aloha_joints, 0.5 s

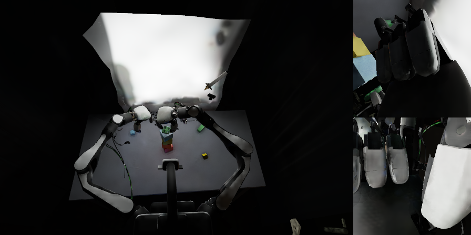R joints 10 -78 77 -137 47 66, 426 19 281, -52 22 -83, -38 -92 0, 40, tips 39 106 70, 43 40 76, 26 76 4, 40 74 -8, 53 73 -26. L joints 6 -65 88 118 -36 -44, 512 156 181, -42 -39 -82, 68 -73 0, 79, tips 32 -127 73, 33 -23 77, 20 -73 12, 33 -72 -2, 47 -71 -15. Camera -119 -6 1283, 53 -3 -85, -6 -100 0
[0.108, -1.126, 1.539, 2.067, -0.633, -0.774, 0.84, 0.032, -0.127, 0.073, 0.033, -0.023, 0.077, 0.020, -0.073, 0.012, 0.033, -0.072, -0.002, 0.047, -0.071, -0.015, 0.168, -1.367, 1.345, -2.391, 0.823, 1.148, 0.42, 0.039, 0.106, 0.070, 0.043, 0.040, 0.076, 0.026, 0.076, 0.004, 0.040, 0.074, -0.008, 0.053, 0.073, -0.026]

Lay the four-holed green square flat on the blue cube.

[0.108, -1.126, 1.539, 2.067, -0.633, -0.773, 0.82, 0.032, -0.127, 0.073, 0.033, -0.023, 0.077, 0.020, -0.073, 0.012, 0.033, -0.072, -0.002, 0.047, -0.071, -0.015, 0.126, -1.380, 1.371, -2.357, 0.806, 1.099, 0.00, 0.039, 0.107, 0.070, 0.043, 0.040, 0.076, 0.026, 0.076, 0.004, 0.040, 0.074, -0.008, 0.053, 0.073, -0.026]
